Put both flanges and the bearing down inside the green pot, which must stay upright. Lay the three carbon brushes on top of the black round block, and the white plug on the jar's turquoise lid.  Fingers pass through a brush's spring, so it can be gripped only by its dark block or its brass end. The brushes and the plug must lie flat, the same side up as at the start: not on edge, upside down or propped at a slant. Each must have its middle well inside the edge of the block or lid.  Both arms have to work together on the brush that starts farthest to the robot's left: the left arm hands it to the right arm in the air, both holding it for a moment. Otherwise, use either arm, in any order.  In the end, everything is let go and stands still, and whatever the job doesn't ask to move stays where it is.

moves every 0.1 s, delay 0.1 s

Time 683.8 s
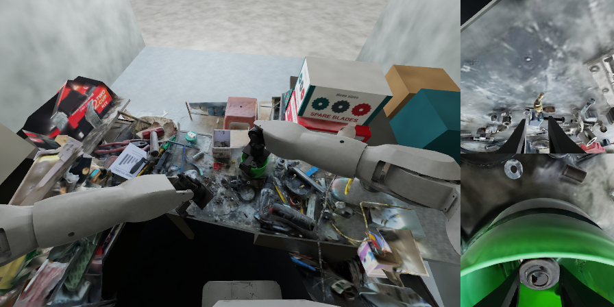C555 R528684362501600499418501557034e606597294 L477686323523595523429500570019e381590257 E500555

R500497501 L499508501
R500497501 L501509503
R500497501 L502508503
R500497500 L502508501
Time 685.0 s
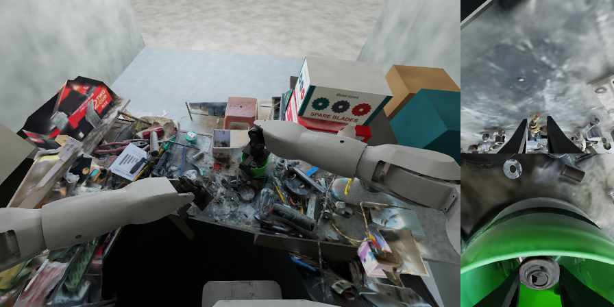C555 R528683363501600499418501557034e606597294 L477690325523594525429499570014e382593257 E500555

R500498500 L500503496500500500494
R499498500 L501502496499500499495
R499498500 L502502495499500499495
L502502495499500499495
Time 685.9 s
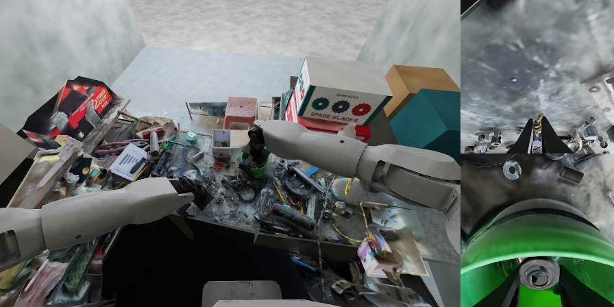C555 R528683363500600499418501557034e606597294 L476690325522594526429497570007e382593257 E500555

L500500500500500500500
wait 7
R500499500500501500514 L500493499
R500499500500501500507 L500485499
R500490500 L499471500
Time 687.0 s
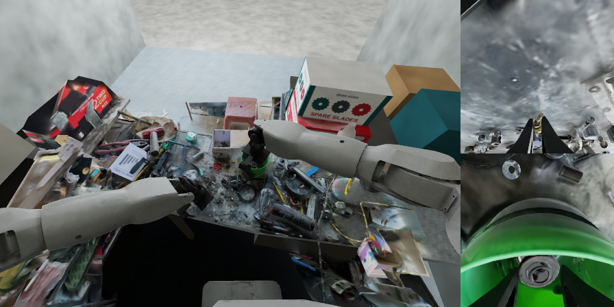C555 R528683363500600500418500558043e606597294 L477690324522594524429499571007e381592256 E500555

R501483500 L499459502
R500469500 L498451509503499499500
R502457502 L501450512504498498500
R498454501500501502495 L505462510504498497500
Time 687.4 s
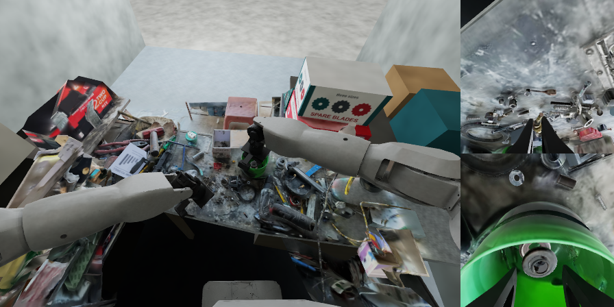C555 R527674361501600499418501557040e608594295 L478674324524594525429500570007e379588256 E500555

R493457499499502503495 L507473510505498496500e495485504
R490463495497502503492 L508478511505498495500e497486505
R493476496498501502492 L505481511504498496500
R487480493496502503494 L505483514505498496500
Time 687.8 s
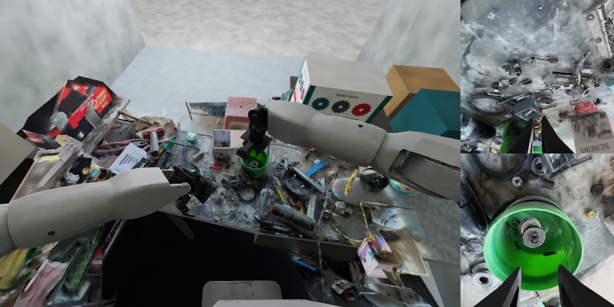C555 R523659361496600497420499559028e610590297 L482668327529591530427501569007e378585256 E500555

R480479488494504505500 L507487511505497496500
R474475486493505506500 L508488509505497496500
R479482490495503504500 L507491506503498497500
R479485489495503504500 L507492506503499496500
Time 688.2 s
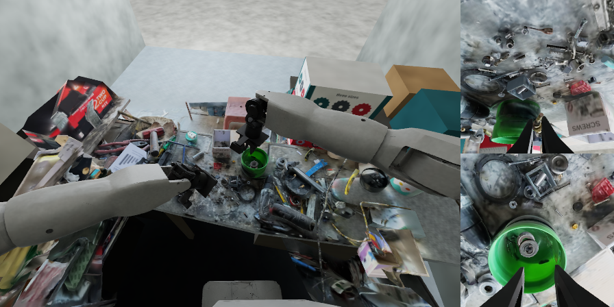C555 R516651357489599489424499564027e609589298 L484664331532588536425500566007e378585257 E500555

R475483486493504506500 L508493507504498495500
R475482486493504506500e493493506 L508494508504498496500
R472487485493504506500e491494506 L509495508504498496500
R472491485493504505500 L510494509505498496500
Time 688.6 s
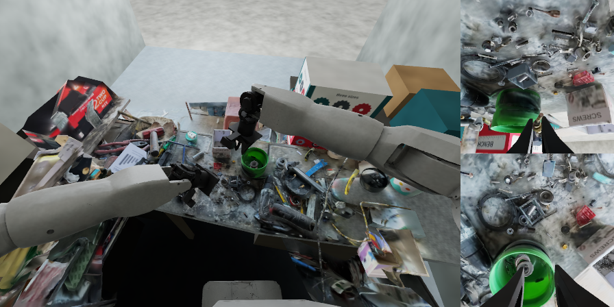C555 R507646351482596480428501569027e605589299 L487662332537584540424503564007e378586256 E500555

R479492491496503504500 L506495507504498497500
R485504491498502503500 L504496506503498498500
R488513490498501502500 L504496507503499498500
R491516490497501501500e496502500 L505495507503499498500
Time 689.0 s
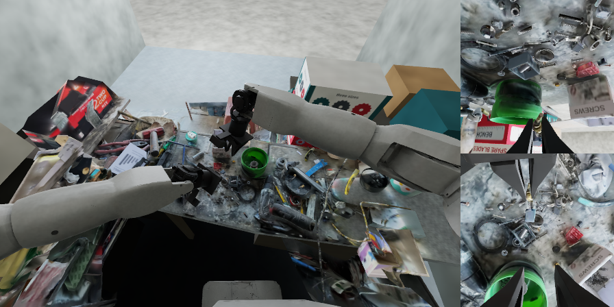C555 R500645349476594478430499571027e603589300 L489662335539581544422503563007e379587257 E500555

R494510493e498497502 L503496505
R496506496 L502496503501499498500
R496503501 L502496504
R497505500 L501496504502499499500
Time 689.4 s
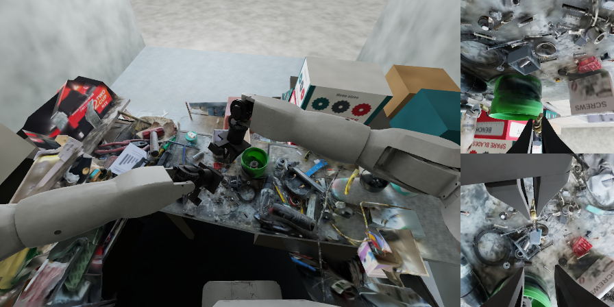C555 R498649346476594476431500572027e602591300 L490662336540580546422503562007e379588257 E500555

R497507498 L501496504
R498506497 L502496503
R498508497 L502496504502499499500
R498509497 L502496504
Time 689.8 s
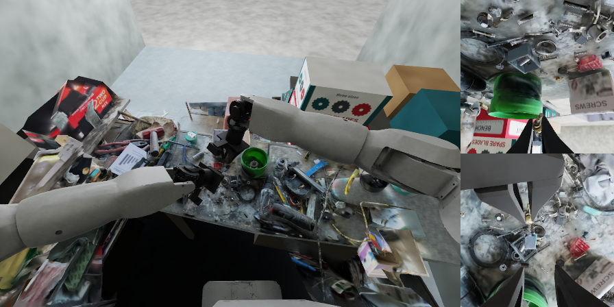C555 R497651346475594476431500572027e601591299 L491662336541579547422504562007e379588257 E500555

R498507498 L501496504
R499504498 L500496503
L500496503
L499496503
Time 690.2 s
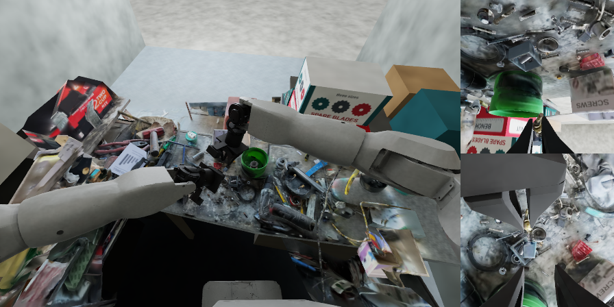C555 R497653346475594476431500572027e601592299 L492662336541578547421504562007e380588257 E500555

L499496503
L500496503
L499496503
L499496503
L499496503
L499496503
L499496503
L499496502
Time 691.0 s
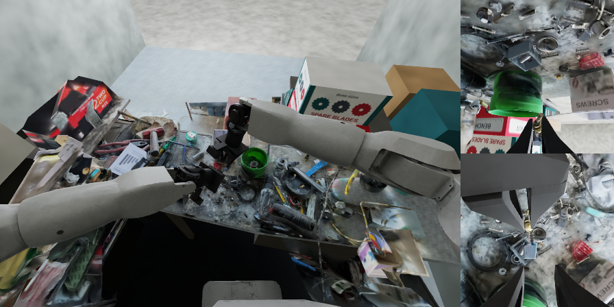C555 R497653345475594476431500572027e601592299 L492661337541578547421504562007e380588257 E500555

L500497501
L500498501
L500498501
L500497501
L500497501
L500498500
L500498501
L500497501
L500497500
L500498500
L500498501
L500498500
L500497500
L500498500
R500500498 L500498500
R500502496 L500498501
R500504495 L500497501
R499504494 L500498500
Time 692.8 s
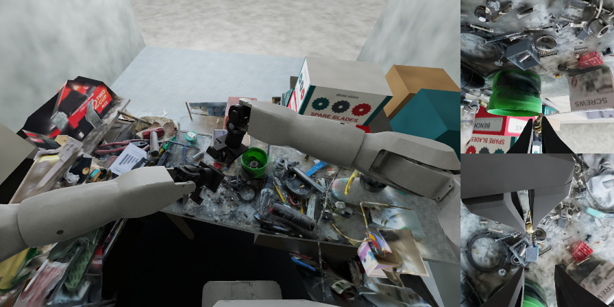C555 R496654345475594476430500572027e601593299 L492661337541578548421503561007e380588257 E500555

R499504494 L500498500
R499503495 L500498500
R499504495 L500498501
R499505496 L500498501
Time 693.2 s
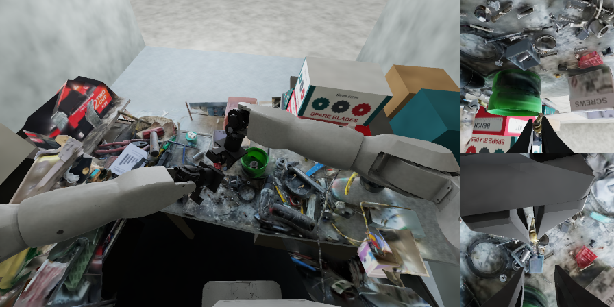C555 R496656343475594476430500572027e601594298 L492661337541578548421503562007e380588257 E500555

R499504497 L500498500
R499505497 L500498500
R499505498 L500498500
R499503499500500500495 L500498500
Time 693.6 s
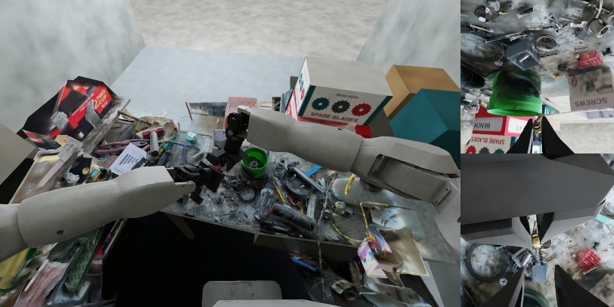C555 R496659342475594476431500572027e601595298 L492661337541578548421503562007e380588257 E500555

R499500499500500500495 L500498500
R500498500500500500492 L500498501
R500498500500500500492
R500498500500500500492 L500498500
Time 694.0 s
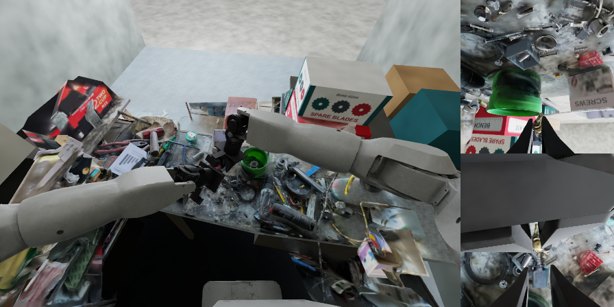C555 R495659342475594476431500572015e600595297 L492661337541578548421503561007e380588257 E500555

R500498500500500500494 L500498500
R500498500500500500495 L500498501
R500498500500500500495
R500498500500500500495
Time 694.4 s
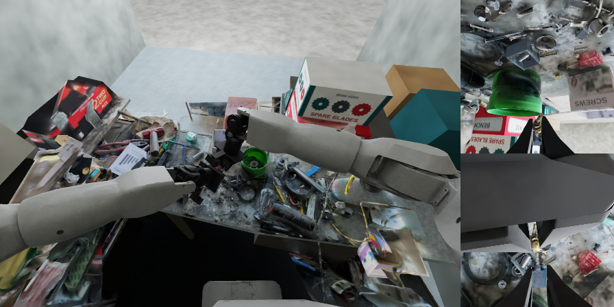C555 R495659342475594476431500572012e600595297 L492661337541578548421503561007e380588257 E500555

R500498500500500500506 L500498500
R500498500 L500498500
R500498500 L500498500
hold
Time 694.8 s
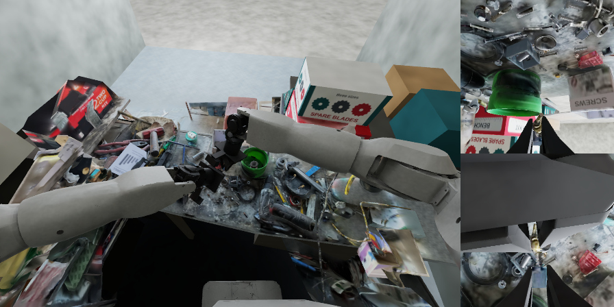C555 R495659342475594476431500572012e600595297 L492661337541578548421503561007e380588257 E500555

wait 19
R500499500500500500509 L500499500500500500514
L500498500500500500508
hold
hold
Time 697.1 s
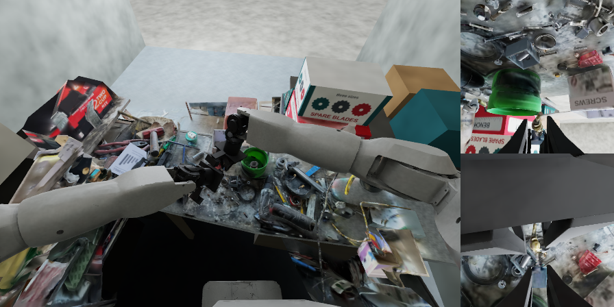C555 R495659342475594476431500572012e600595297 L492661337541578548421503561016e380588257 E500555

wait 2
L497497496
L495495493
L493493491
L491493492
